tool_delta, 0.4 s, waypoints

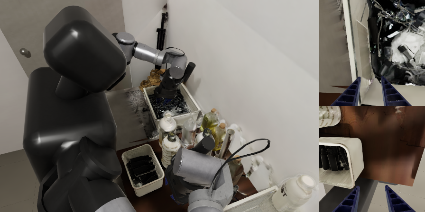R 36 708 301, -17 95 26, 38 30 -87, 39. L 6 767 809, -30 95 13, 94 28 18, 33. Camera 906, 0 70 72, 100 0 0

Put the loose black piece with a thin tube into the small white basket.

R500500500500500500501 L526518565508497478501
